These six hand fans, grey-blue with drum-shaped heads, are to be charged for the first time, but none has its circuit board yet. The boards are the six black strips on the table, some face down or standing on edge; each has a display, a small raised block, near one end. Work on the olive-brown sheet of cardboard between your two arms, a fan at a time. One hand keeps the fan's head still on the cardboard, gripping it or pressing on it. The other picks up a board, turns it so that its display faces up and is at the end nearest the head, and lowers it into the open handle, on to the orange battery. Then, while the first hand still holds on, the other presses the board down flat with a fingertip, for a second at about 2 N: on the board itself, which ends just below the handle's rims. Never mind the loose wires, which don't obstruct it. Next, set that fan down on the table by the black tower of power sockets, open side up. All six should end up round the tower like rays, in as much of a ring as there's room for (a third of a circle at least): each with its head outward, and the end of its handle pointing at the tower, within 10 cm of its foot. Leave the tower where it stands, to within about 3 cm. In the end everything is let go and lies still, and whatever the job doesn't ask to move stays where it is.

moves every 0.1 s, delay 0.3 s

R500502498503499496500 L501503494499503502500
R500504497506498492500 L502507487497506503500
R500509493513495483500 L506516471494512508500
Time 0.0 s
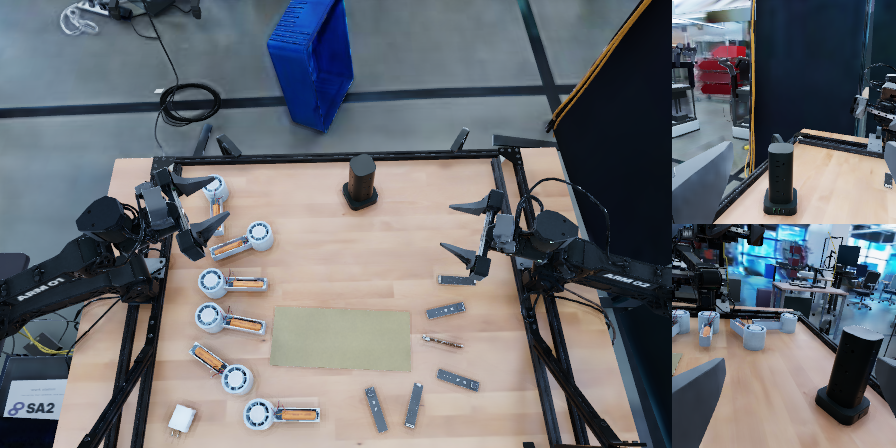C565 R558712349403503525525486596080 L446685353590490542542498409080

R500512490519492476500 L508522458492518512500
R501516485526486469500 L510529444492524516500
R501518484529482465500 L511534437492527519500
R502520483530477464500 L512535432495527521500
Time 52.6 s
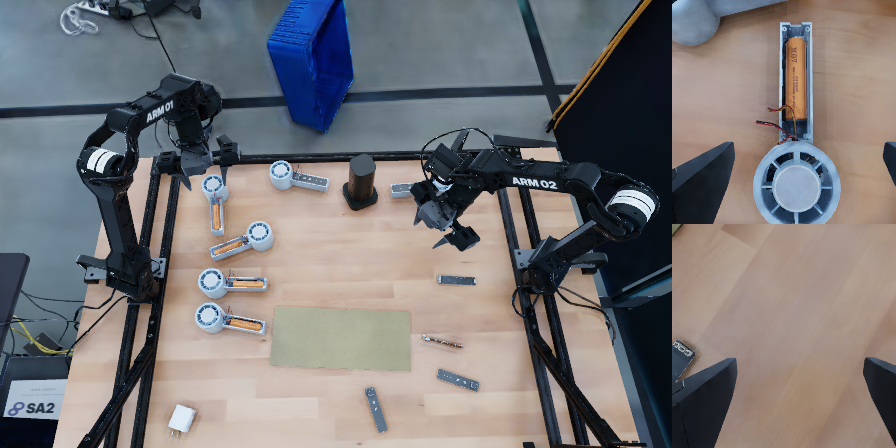C565 R553743353464588468440504580057 L422738386506589455401498483078

R477504430506467497500
R478504430506469498500
R478503430506471499500
R478503430506473499500
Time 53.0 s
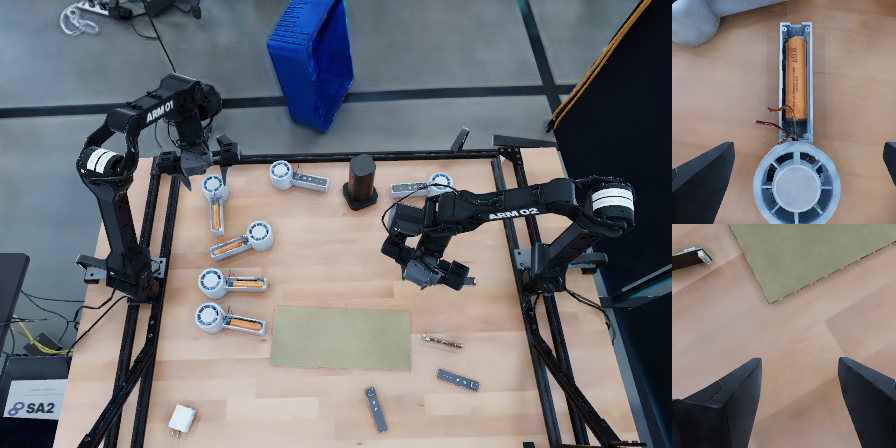C565 R543744325486592463410504543040 L422738386506589455401498483078

R477503429506475499500
R477503430506478499500
R477502430506479500500
R479502436506482501500
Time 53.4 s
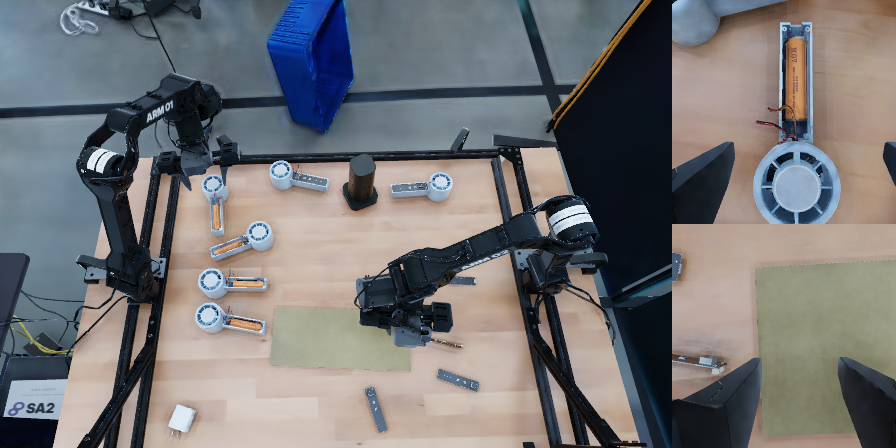C565 R534746297502595468400504504040 L422738386506589456401498483078

R481502443505486501500
R486502460503491501500
R491501472502494500500
R495502489502497500500
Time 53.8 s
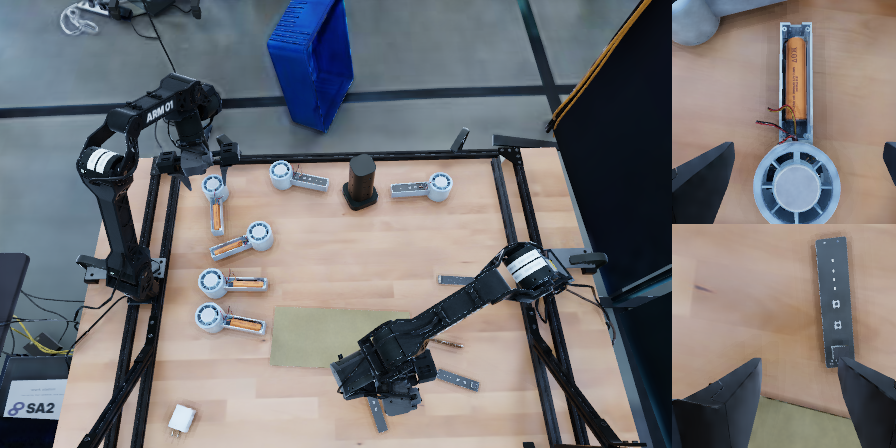C565 R525748270510597478403504477040 L422738386506589456401498483078

R499501496
R501502500
hold
hold
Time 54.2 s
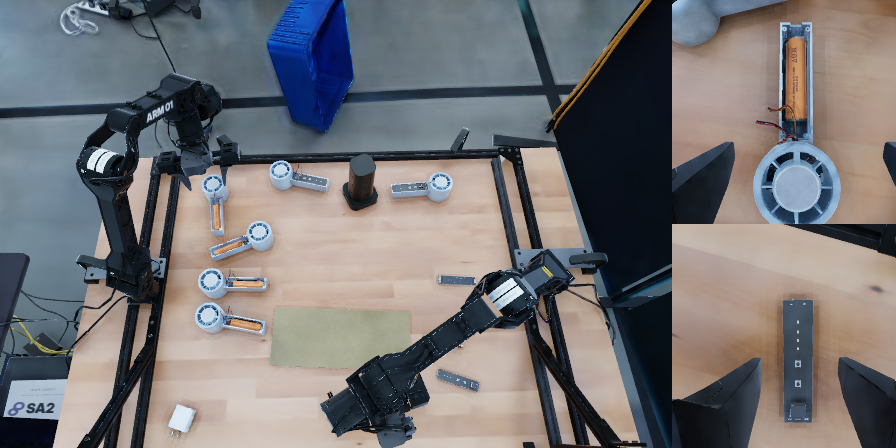C565 R522748261511598481405505470040 L422738386506589456401498483078

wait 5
R500503501
R500506501
R500514502
R499517502
R499518502
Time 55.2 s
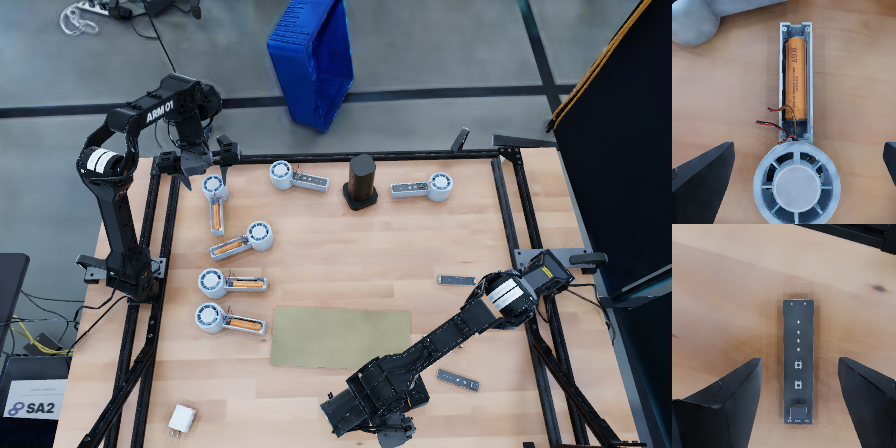C565 R522749261511598482405505470040 L422738386506589456401498483078

R499517501
R499511500
R500506500
R500502501500500500467
